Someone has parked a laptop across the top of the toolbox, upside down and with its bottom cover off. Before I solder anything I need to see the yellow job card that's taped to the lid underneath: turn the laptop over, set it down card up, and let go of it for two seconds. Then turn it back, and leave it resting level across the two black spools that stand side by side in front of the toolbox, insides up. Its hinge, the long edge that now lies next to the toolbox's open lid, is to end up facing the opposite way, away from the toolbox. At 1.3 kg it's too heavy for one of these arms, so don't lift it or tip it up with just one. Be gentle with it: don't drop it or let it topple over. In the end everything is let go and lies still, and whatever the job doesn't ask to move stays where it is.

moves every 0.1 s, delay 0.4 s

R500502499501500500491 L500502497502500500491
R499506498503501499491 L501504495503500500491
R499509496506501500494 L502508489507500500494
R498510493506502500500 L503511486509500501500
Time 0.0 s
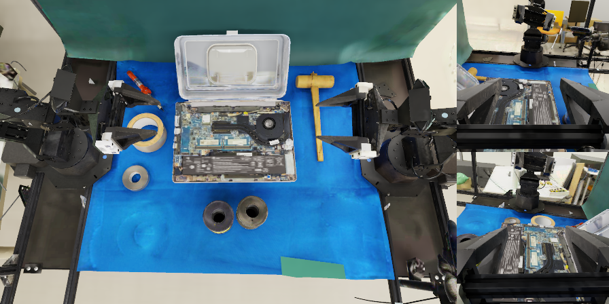C571 R546631313400502504503482598063 L461631315600499499499493400062

R497516492510504499500 L504516481513500502500
R497518491514505499500 L504519480518499502500
R497524490522507497500 L505523475528498502500
R498527491529510496500 L505526472537497501500
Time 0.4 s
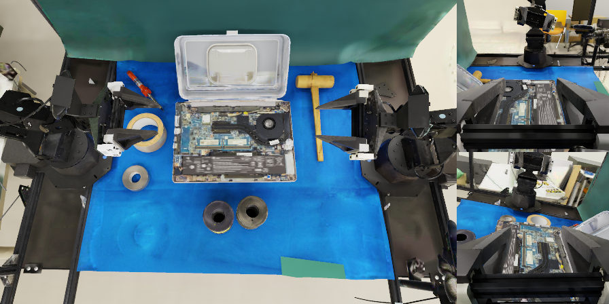C571 R546633312400501505505474597054 L461632313600498500500501400054

R499530490535511495500 L504527469543498502500
R500530491537511494500 L503528471546498502500
R504531494539510493500 L502528472548499502500
R506530495540509492500 L501530473549499501500
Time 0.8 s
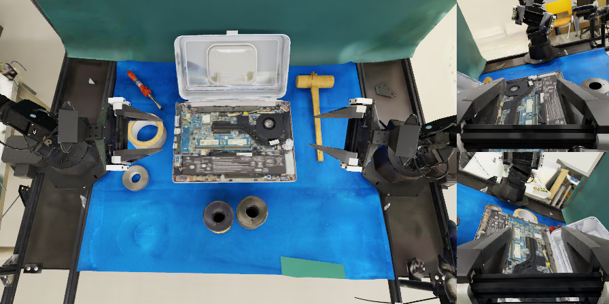C571 R545639309401501512510451587054 L463639306600500501501530404054

R509533495540507491500 L501533471548501501500
R511537495540506490500 L500535469548502501500
R515542496534505491500 L502540469540503500500
R517547497528505492500 L503544467532504499500
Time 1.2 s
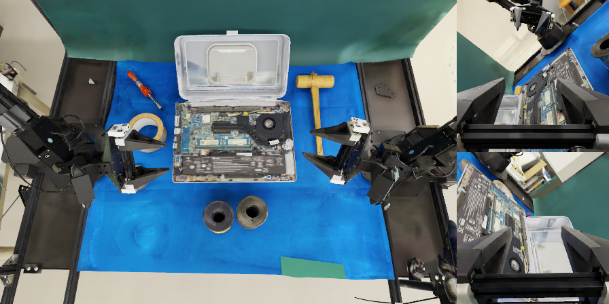C571 R545650306403502526512416552054 L464649296600501504501578437054

R516543497516503496500 L506543475518504498500
R515536498507502499500 L507540480507504498500
R511525500 L506528488500503499500
R507516500 L505518492
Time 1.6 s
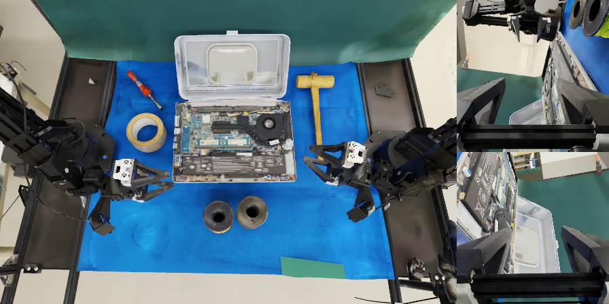C571 R548664305406501535502400509054 L464664287600502503498599489054

R504506501 L503506496
R502501500
R502499500 L501497499
R501498499 L500496500
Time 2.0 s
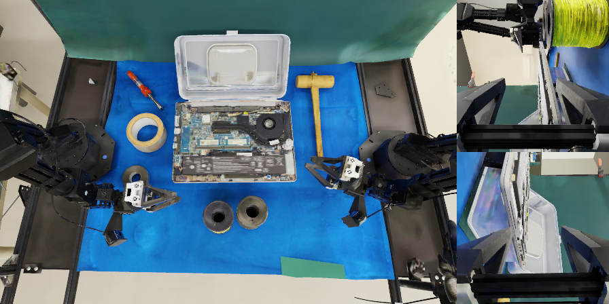C571 R552677304407500537499400498054 L466677280600502499498600501054

R501498499 L500496500
R501498500 L500496500
R501498500 L500496500
R501498501 L500497500
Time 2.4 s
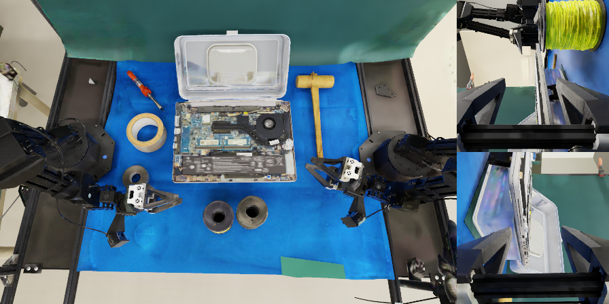C571 R553678304407500537499400497054 L467679280600502498498600501054

hold
hold
hold
hold
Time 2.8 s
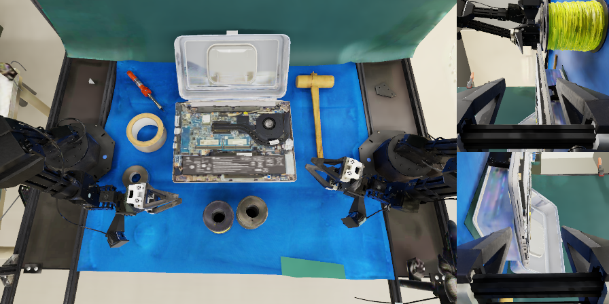C571 R553678303407500537499400498054 L467678280600501498499600500054

hold
hold
hold
R498503501 L500501500
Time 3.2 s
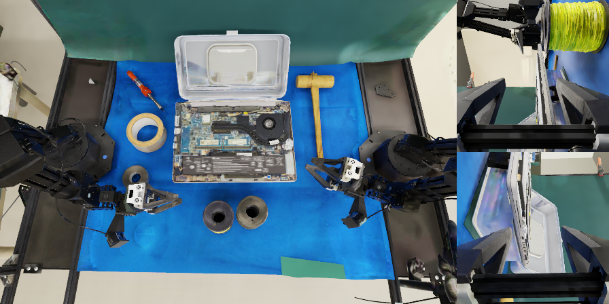C571 R553678303407500537500400499054 L467678280600501498499600500054

R495506501 L500502498
R487514502500499500500 L501504496501499500500
R480519505501498500500 L503506494
R473516506 L504508495500499500500
R470510505501498500500 L504510498
R473506502 L505510508
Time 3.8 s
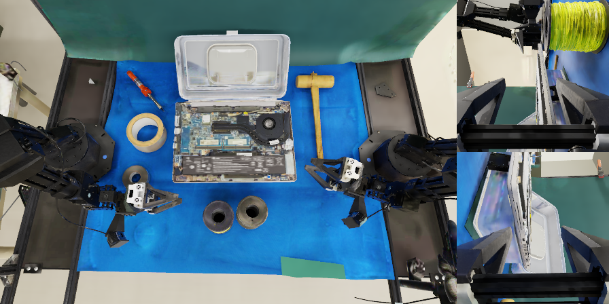C571 R553678303406500535500400499054 L467678280600501498499600499054

R477503503501498500500 L508511516
R480503500 L510509532502502500500
R482502501501498499500 L509508543502503501500
R486502502 L509507544502504501500
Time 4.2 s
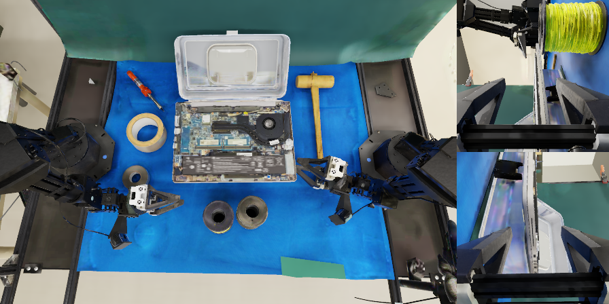C571 R544683305405499533500400499054 L468680279600500499500600499054

R488501502 L508507539502504501500
R490500501 L505507525501504501500
R492499501 L503507516501503502500
R494499501 L500507505501503502500
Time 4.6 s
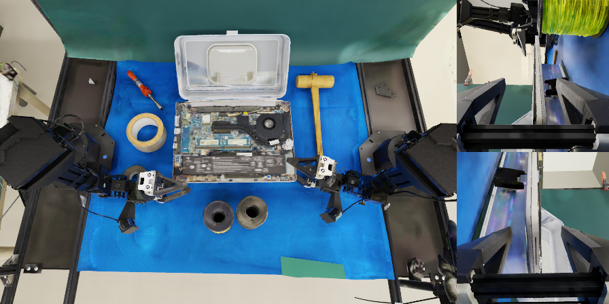C571 R538684305405500530499400498054 L472681290600499497501600499054

R496499501 L498505501502502502500
R496499501 L497505499
R497498501 L497504500
R496498501 L498505500
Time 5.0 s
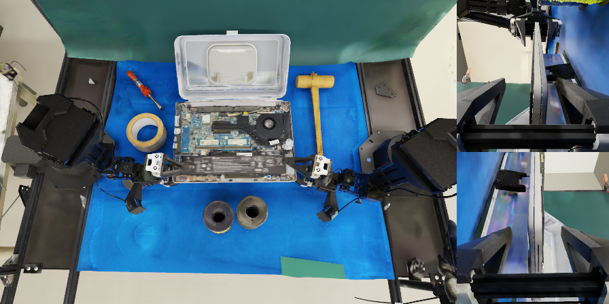C571 R536684306404501529499400498054 L475682299600499495501600498054

R497499501 L498504500
R499500500 L498504500
R499499500 L499503501
hold
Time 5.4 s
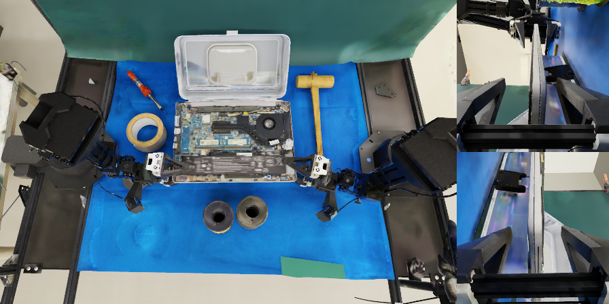C571 R535684306404500529499400498054 L475682299600499493501600498054

hold
hold
hold
hold
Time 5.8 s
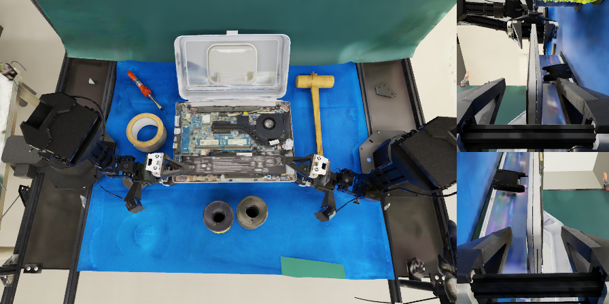C571 R535684306405500530499400498054 L474683299600500493500600500054

R500500500500500500460 L500500501500500500460
R500500500499500500460 L500500500500500500460
R500500499500499500460 L500500500500500500460
R501501500500500500479 L500499499500500499478
R501500501500500501486 L500499499500500499485
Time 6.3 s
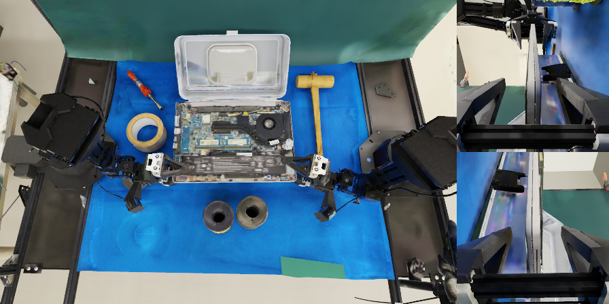C571 R535684306405500530499400498054 L474683299600500493500600500054

R500500500500500501486 L500499499500500499485
R500500500500500500486 L500498499499500500485
R501496500501500501490 L500495499501500500490
R501492500502500501490 L500492500
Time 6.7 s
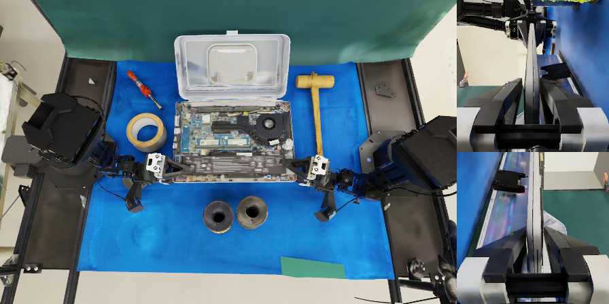C571 R535684306405500530499400499015 L474684300600501493499600500015

R501481501505500501490 L500481500504500500490
R500471501506500501490 L501470499505500499490
R501469498505497501490 L502468492504497499490
R503472496503495501490 L505470485503495498490
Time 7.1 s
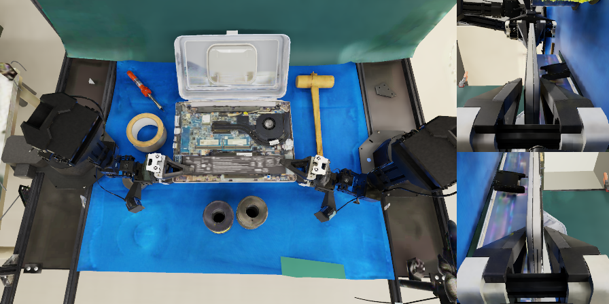C571 R535684306405500530499400499015 L474684300600501493498600500015

R504482492502490501490 L508481472502491498490
R506490490502487501490 L512487462501488498490
R506494485502483501490 L516492450500484498490
R506495482502480501490 L520493443499481498490
